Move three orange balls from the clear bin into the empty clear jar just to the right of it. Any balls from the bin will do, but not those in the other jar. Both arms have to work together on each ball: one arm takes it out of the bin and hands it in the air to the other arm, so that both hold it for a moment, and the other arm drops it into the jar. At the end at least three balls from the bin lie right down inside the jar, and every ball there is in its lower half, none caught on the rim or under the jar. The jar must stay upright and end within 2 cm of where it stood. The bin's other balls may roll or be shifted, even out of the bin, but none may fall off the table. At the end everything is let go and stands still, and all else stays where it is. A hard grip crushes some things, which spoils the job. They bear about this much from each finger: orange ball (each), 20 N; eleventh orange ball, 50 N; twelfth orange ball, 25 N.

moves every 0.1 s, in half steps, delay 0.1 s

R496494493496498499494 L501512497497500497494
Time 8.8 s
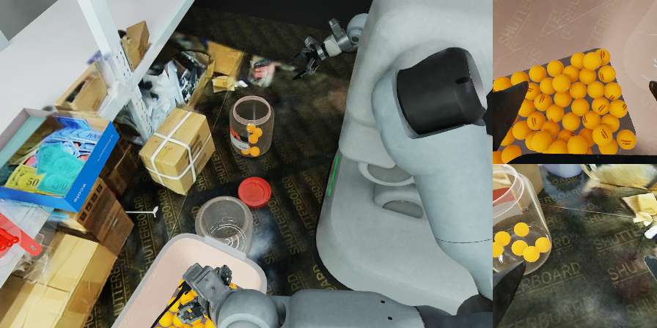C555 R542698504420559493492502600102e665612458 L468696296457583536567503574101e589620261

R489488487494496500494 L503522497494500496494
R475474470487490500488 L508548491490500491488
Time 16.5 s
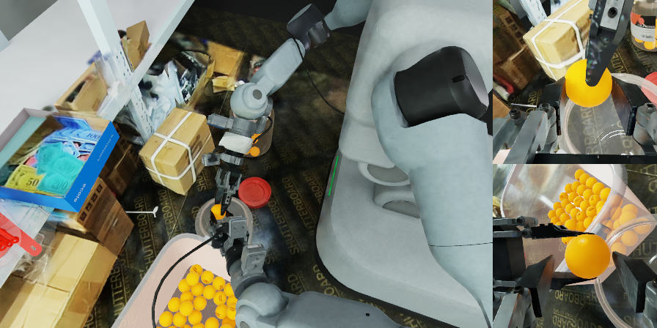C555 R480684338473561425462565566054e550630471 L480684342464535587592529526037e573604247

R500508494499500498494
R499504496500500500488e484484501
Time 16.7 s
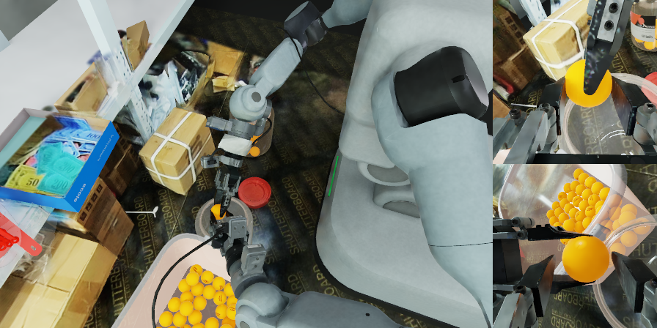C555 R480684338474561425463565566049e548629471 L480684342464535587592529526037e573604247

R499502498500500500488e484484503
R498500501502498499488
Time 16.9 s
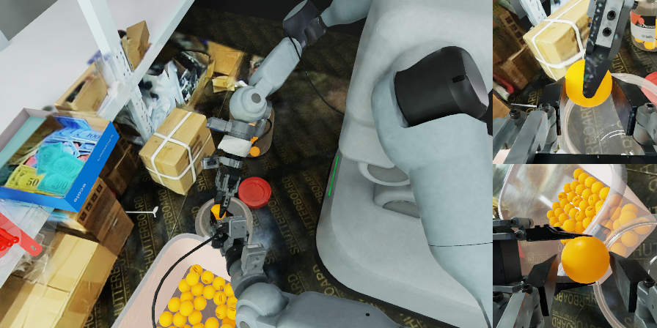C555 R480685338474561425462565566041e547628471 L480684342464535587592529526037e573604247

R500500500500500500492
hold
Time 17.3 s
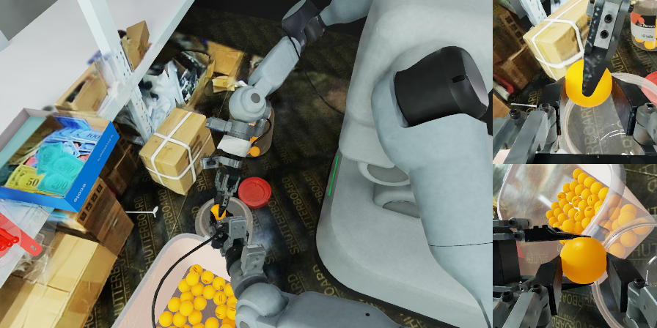C555 R480685338474561425463565566037e546627471 L480684342464535586592529526037e573604247

R501498497500498500507
L501500502503502501514
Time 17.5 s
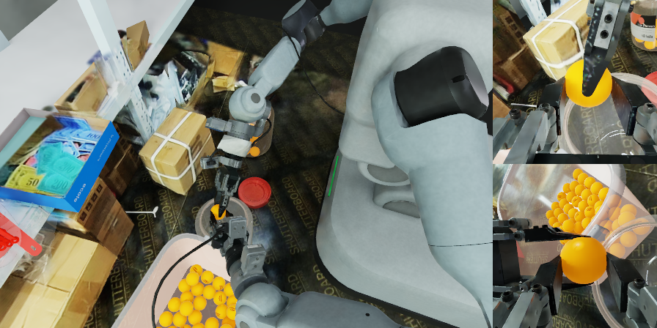C555 R480685338474561425462565566037e546627471 L480684342464535586592529526037e573604247

L500500500503502501510
L502500499500500500506
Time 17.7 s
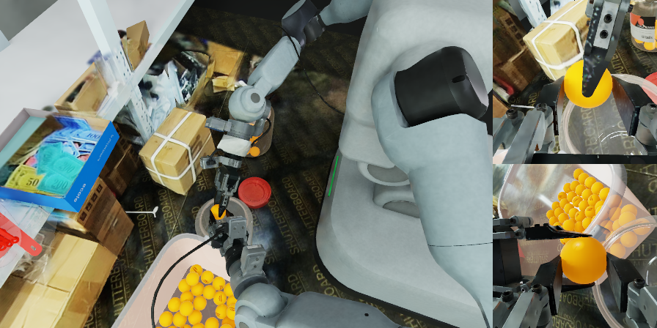C555 R480684337474561425462565566037e546627471 L480684342465534587592529526047e573604248

hold
hold
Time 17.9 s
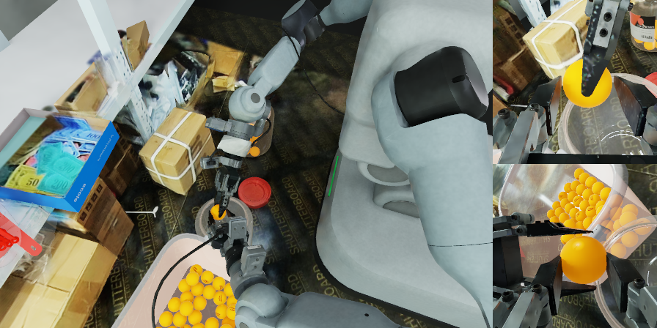C555 R480684337474561425462565566037e546627471 L480684343464534587592529526047e573604247

hold
L495502491
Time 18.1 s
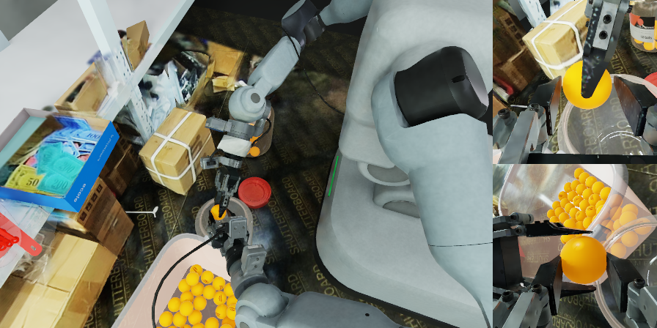C555 R480684337474561425462565566037e546627471 L480684342464534587592529526047e573604247

L492502484497498499500
R499512504503498503500 L486504465495498497500
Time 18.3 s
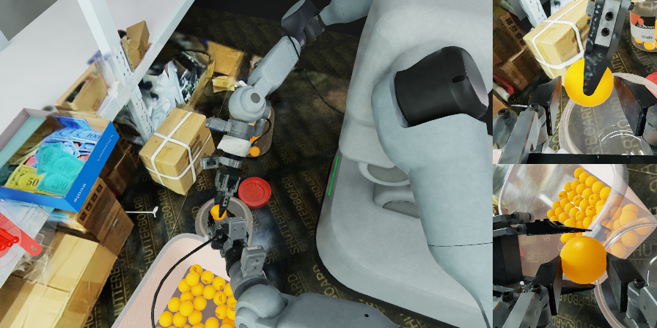C555 R480684337474561425462565566037e546627471 L480684341464535587592529526047e573603247

R501524508508494506500e476474504 L481504449492498496500
R503550516516488509500e467466503 L468506424488494496500e505490496
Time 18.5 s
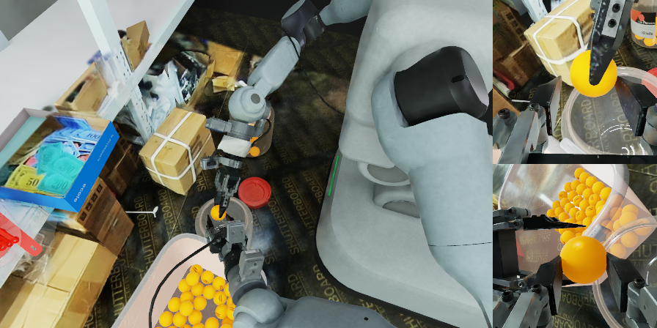C555 R480686337474562426459563566037e544625472 L479685337465538586593528525047e573602247

R508574525523482513500 L457506409488492496500e506494498
R507570521522482514500 L459512404486492496500
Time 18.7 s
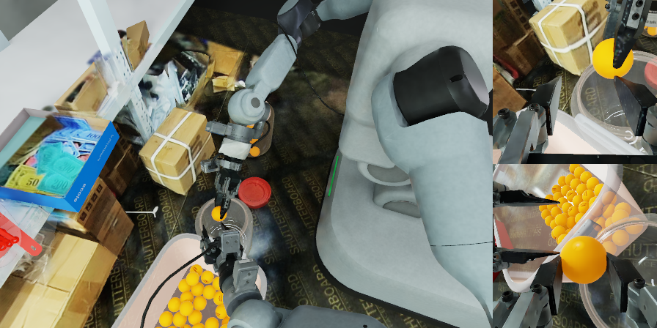C555 R481693340476566429452555568037e541623471 L475685328463541583592528527047e572601246

R504558518519484513500 L463522403483492493500
R501540515513490508517 L464534407480490490500
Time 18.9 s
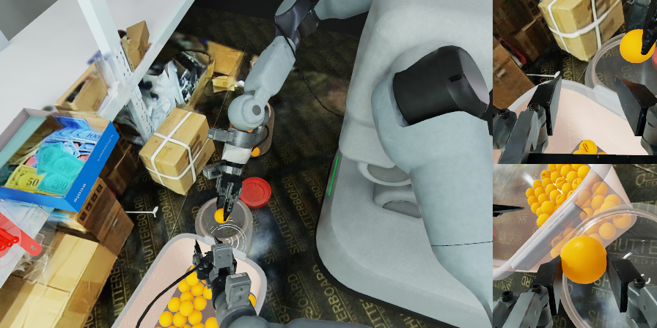C555 R481699341477570432445548568037e540622470 L471687318462547580592527528047e571599245

R501526508508494504517e480480496 L467546410475490489500e484496497
R499512504503496503512e480478498 L472562423473488488500e485502499
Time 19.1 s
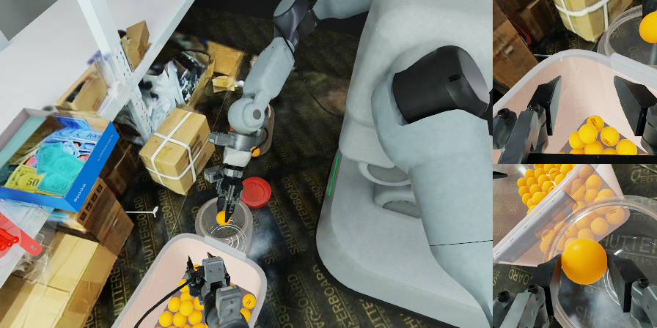C555 R482702342478572434443546568050e538620470 L468692309462556574592526529047e569598245

R497502503 L471568432471486489500
R497490505499502498500 L480580446468486486500
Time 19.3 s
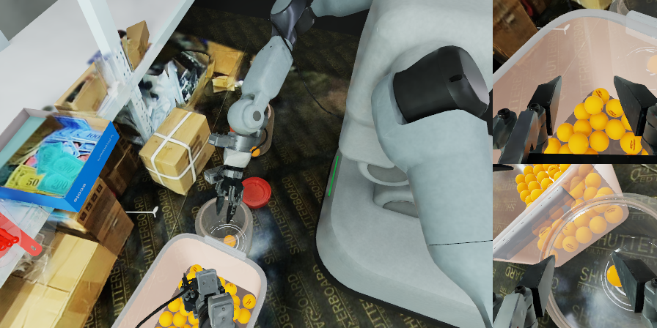C555 R482702342478572434442545568053e536619470 L465700302460565565592525531047e567598245

R499480504497506497500 L483586455468486486500
R499452511490510495500 L487586467470488485500
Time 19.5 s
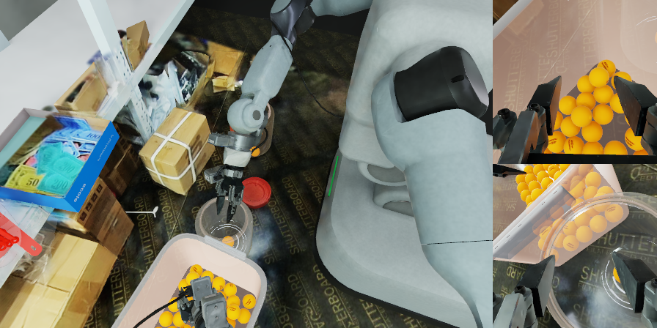C555 R482700343478572434444546569053e537618471 L463709297461574554591524533047e563599245

R504430513484514491500e518482540 L487584468470488485500
R503418514482516489500e521480544 L487570475475490487500
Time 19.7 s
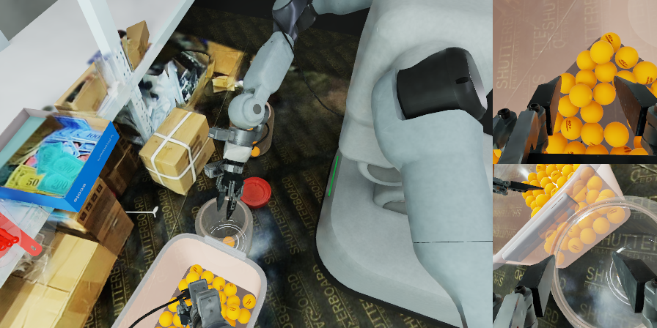C555 R482694344477569431450552569053e539617474 L462718293463582543591523535047e560601245

R502414512482514491500 L490560478478490491500
R502426512485512492500 L492550482483492493500
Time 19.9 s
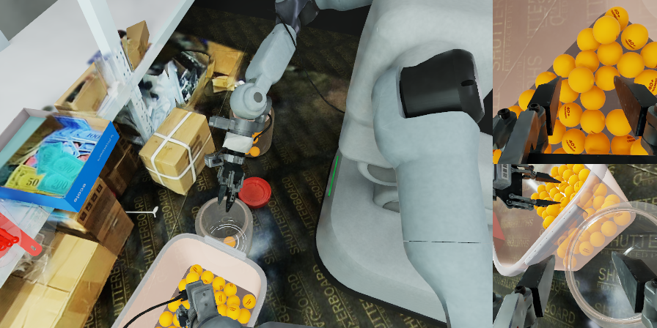C555 R483686346476565428456559568053e541615478 L460724290464587535590522537047e557604246

R501440510487510494500 L494540489487494494500
R502460506492508496500 L494526489490496495500
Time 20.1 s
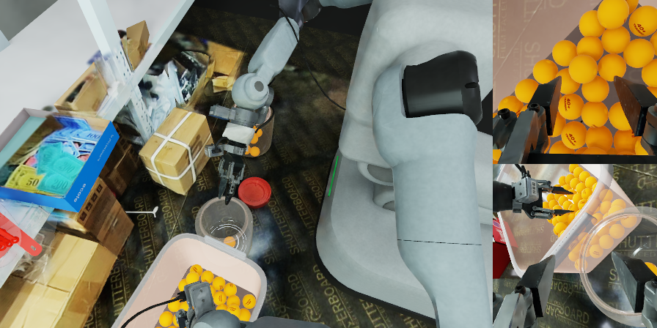C555 R483680347476563426460563567053e543614481 L460729289466589530590522538047e555606248

R499474504495504497500 L496516495495498497500
R502486499 L499508498
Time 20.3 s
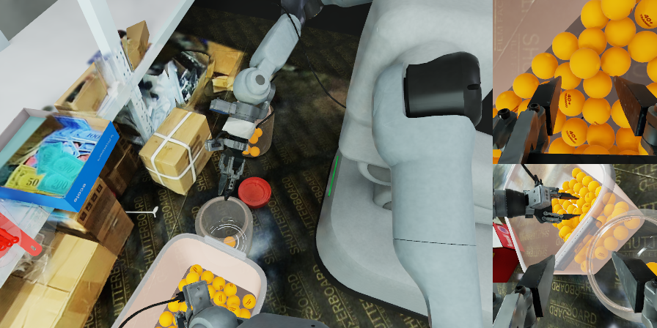C555 R483677347475562425462565566053e544614482 L459730288466590528590522538047e554607248

R499494503 L502504499
hold
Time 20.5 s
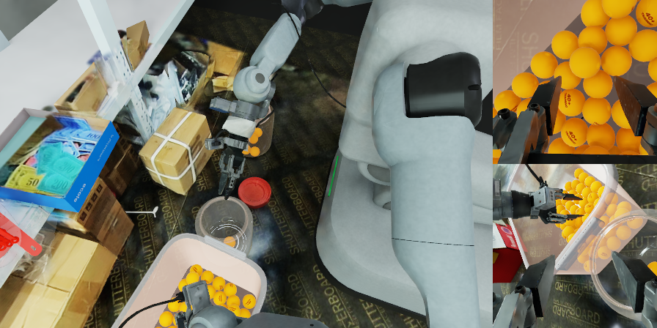C555 R483677347475561425462565566053e544614483 L459731288466590528590522538047e554608249

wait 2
L498512501
L494524502497498499500
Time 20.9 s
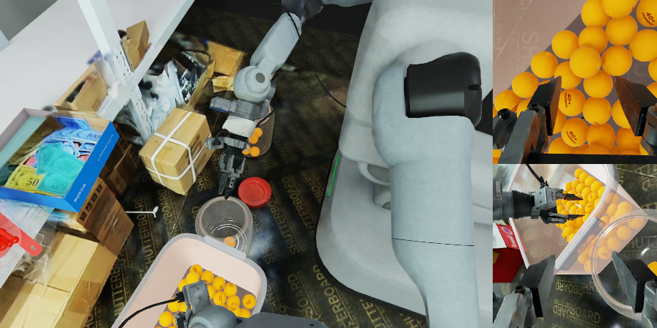C555 R483677347475561425462565566053e544614483 L459731288466590527590522538047e554609249

L492538507
L487546511
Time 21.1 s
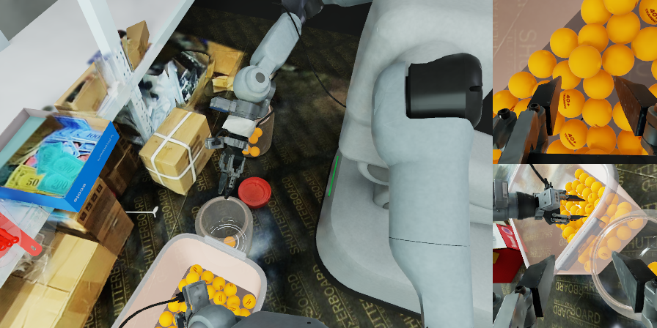C555 R483677347475561425462565566053e544614483 L458735289467591526590522538047e553612251

L485546511
L484540510
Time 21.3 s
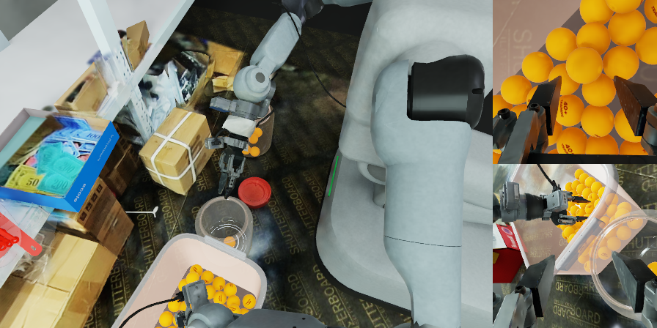C555 R483677347475561425462565566053e544614483 L457740290467591526590522538047e552616253

L485532507
L488528508
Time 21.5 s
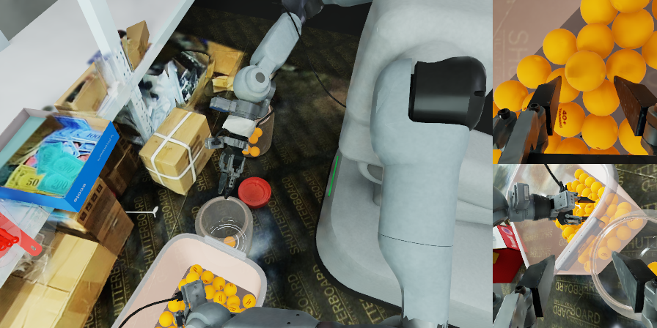C555 R483676347475561425462565566053e544614483 L456744291467591526590522538047e551620256

L489522506
L491518505
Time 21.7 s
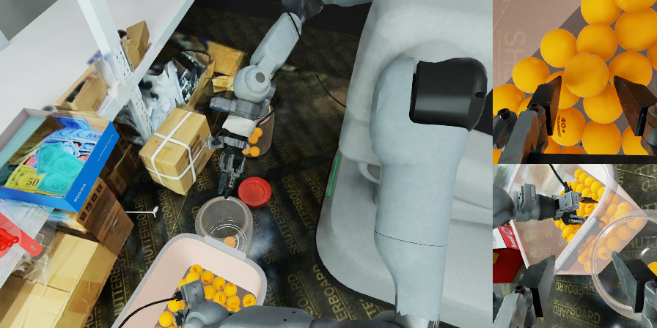C555 R483676347475561425462565566053e544614483 L455746292467591526590522539047e550622257

L494512502500498500494
L497506503500500500494
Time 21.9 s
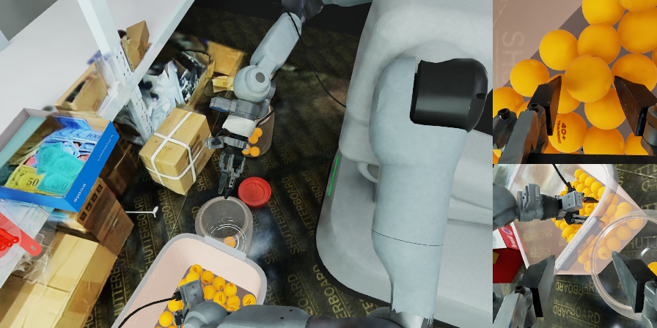C555 R483676347475561425462565566053e544614483 L454748292467591526590522539045e549623258

L498502501500500500488
L498500501500500500490
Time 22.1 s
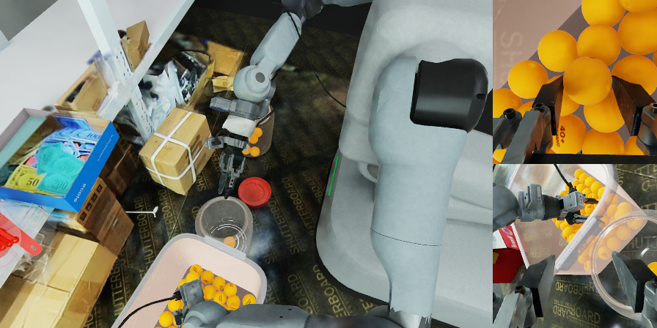C555 R483676347475561425462565566053e544614483 L454748292467591526590522539039e549623259

L501500502500500500494
hold
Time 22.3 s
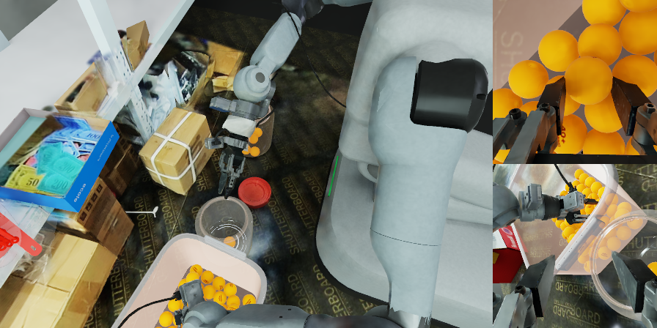C555 R483676347475561425462565566053e544614483 L454748292467591526590522539037e549623259

hold
L502488506503502501500
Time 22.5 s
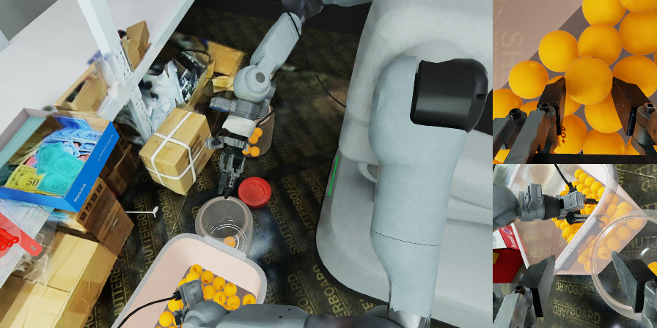C555 R483676347475561425462565566053e544614483 L454748292467591526590522539037e549623259

L505476509506502504506
L508444516513506508500
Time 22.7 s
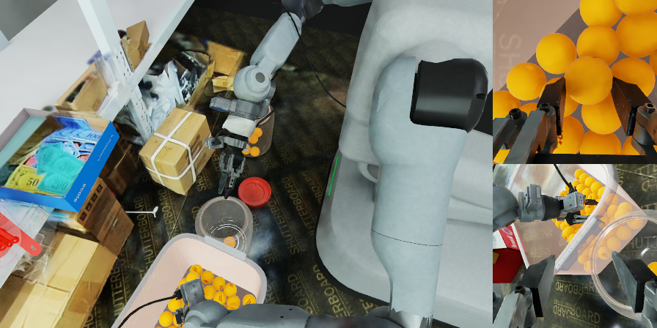C555 R483676347475561425462565566053e544614483 L455746293466590528590522539037e550622257

L510422524518508509500
L515400531523512511500
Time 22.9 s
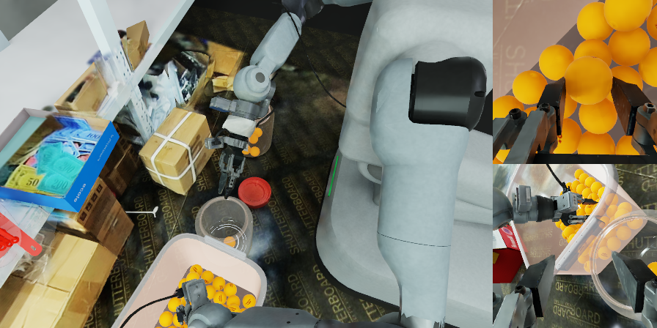C555 R483676347475561425462565566053e544614483 L456738296464587534590522538037e553617254

L520386540525514513500
L524384538525514513500
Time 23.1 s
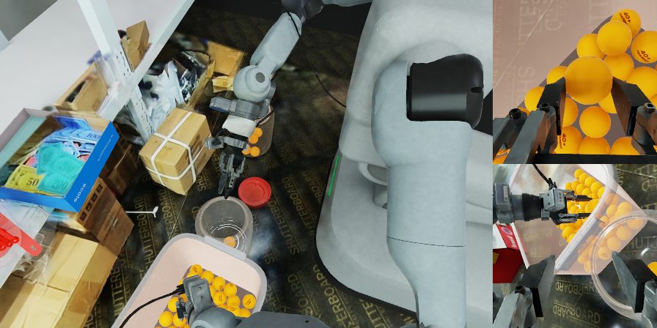C555 R483676347475561425462565566053e544614483 L458727300462581544591522536037e556611250

L523382543526514514500
L525386544526514514500
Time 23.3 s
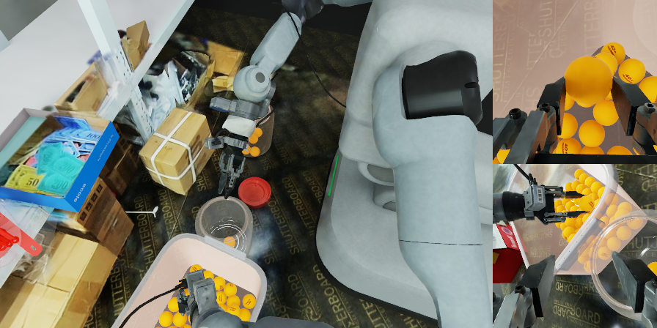C555 R483676347475561425462565566053e544614483 L460715304460574554591524534037e559604247

L526388546527514512500e544464487
L529392554527514512500e549482496
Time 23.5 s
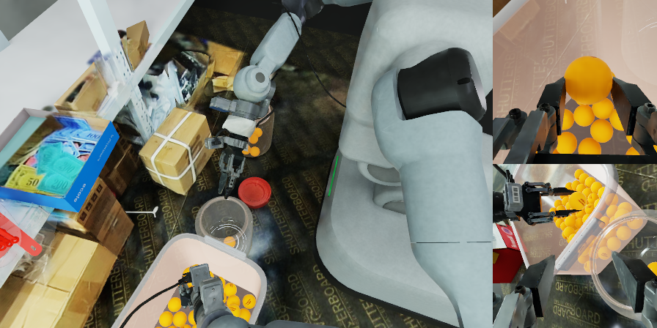C555 R483676347475561425462565566053e544614483 L463703309461567563592524532037e564600245

L529394560529514516500
L541414577530514515500
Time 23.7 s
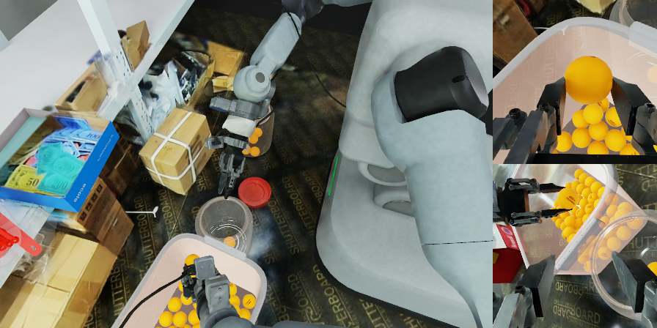C555 R483676347475561425462565566053e544614483 L466692315461557572592526530037e568599245

L547430588530514513500
L550464591523512511500
